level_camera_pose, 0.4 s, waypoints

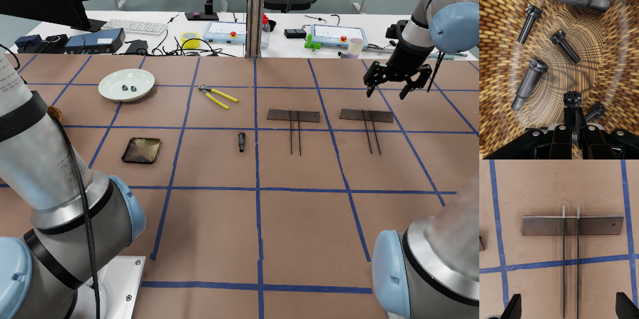R 417 448 626, 1 99 12, 99 0 -11, 89. L -632 529 531, 0 100 0, 95 0 33, 8. Camera 591, 1 76 65, 100 -1 0
R604612406501599512599500489089 L342632383500600500595500533008

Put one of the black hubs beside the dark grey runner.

L356614383500600500594500533006
